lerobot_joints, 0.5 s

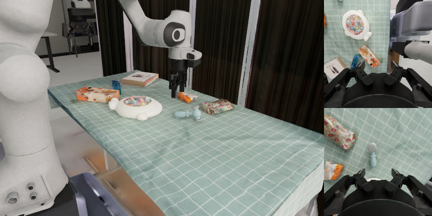R joints 7 22 4 -115 -2 137 29, 591 -139 130, -1 0 -100, -89 -47 1, 85. L joints 1 -41 -1 -154 0 112 44, 326 251 314, 0 1 -100, -100 -2 0, 85. Camera -32 -860 474, 55 74 -40, 80 -60 0
{"right_j1.pos": 7.2, "right_j2.pos": 21.8, "right_j3.pos": 3.7, "right_j4.pos": -115.3, "right_j5.pos": -2.0, "right_j6.pos": 136.8, "right_j7.pos": 29.3, "right_grip.pos": 100, "left_j1.pos": 0.9, "left_j2.pos": -41.2, "left_j3.pos": -0.8, "left_j4.pos": -153.9, "left_j5.pos": 0.2, "left_j6.pos": 112.3, "left_j7.pos": 43.9, "left_grip.pos": 100}

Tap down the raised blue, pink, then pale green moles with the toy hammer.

{"right_j1.pos": 7.3, "right_j2.pos": 25.2, "right_j3.pos": 3.9, "right_j4.pos": -111.7, "right_j5.pos": -2.3, "right_j6.pos": 136.6, "right_j7.pos": 28.4, "right_grip.pos": 100, "left_j1.pos": 0.9, "left_j2.pos": -41.2, "left_j3.pos": -0.8, "left_j4.pos": -153.9, "left_j5.pos": 0.2, "left_j6.pos": 112.3, "left_j7.pos": 43.9, "left_grip.pos": 100}
